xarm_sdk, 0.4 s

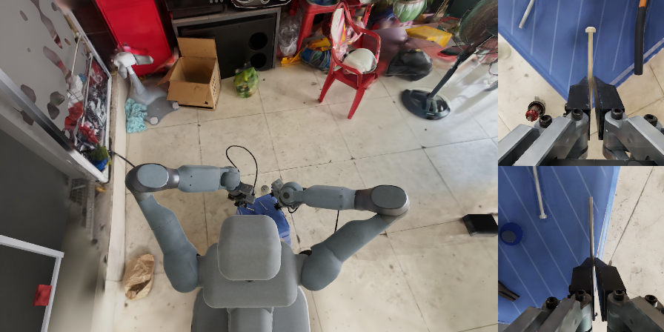R 337 -158 415, 14 5 -99, 55 -83 4, 5. L 344 19 415, -8 -21 -97, -93 37 0, 5. Camera -103 -7 1639, 49 0 -87, -1 -100 -1
right.set_servo_cartesian([336.5, -157.6, 415.0, 177.9, -8.6, 33.9])
right.set_gripper_position(43)
left.set_servo_cartesian([344.0, 19.2, 415.0, -180.0, -13.0, -111.5])
left.set_gripper_position(42)

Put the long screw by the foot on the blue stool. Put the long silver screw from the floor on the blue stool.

right.set_servo_cartesian([316.7, -140.6, 399.4, 179.8, -8.0, 38.0])
right.set_gripper_position(0)
left.set_servo_cartesian([339.0, 11.6, 394.1, -180.8, -13.4, -117.6])
left.set_gripper_position(0)
